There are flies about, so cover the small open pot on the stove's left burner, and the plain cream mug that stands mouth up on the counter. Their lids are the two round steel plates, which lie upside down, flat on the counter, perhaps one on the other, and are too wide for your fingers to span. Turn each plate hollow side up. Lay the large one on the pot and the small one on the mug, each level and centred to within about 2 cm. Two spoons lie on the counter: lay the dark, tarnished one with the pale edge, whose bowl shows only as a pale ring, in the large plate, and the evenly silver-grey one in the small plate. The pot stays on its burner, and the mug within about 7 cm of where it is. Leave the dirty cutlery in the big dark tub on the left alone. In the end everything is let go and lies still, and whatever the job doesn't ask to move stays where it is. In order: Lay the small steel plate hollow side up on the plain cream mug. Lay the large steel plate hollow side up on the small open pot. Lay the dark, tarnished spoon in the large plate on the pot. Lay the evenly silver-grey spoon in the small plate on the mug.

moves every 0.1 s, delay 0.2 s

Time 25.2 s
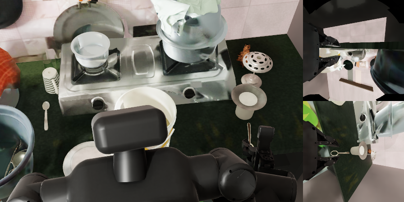C551 R597786428511559580599500487039e564743298 L439807391505484599499401484041e425746281

L501498518
L501498513e492504509
L502500505500500500460e490502506
L502500501500500501460
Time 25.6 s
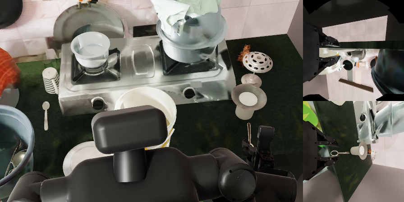C551 R597786428511559580599500487039e564743298 L439806397505484599498401484041e424748283

L501500500500500500471
L499500500500500500490
L500501500500500500495
L500501500500500500495
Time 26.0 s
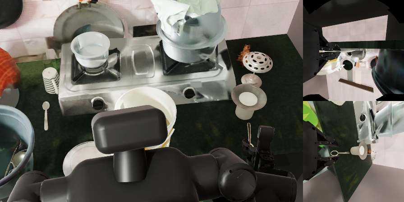C551 R597786428511559580599500487039e564743298 L440806398505484599499401484006e423748285

L499495497500500500495
L500489495
L499472492503500500496
L498458491506500500496
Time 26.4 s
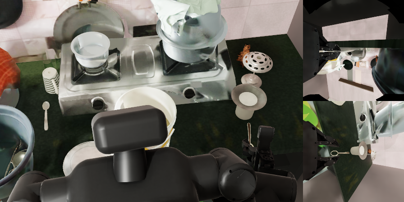C551 R597786428511559580599500487039e564743298 L440804397505483598498401483005e422747283

L498461493506500500500
L499468496506500500500
L499483498504499501500
L498494499
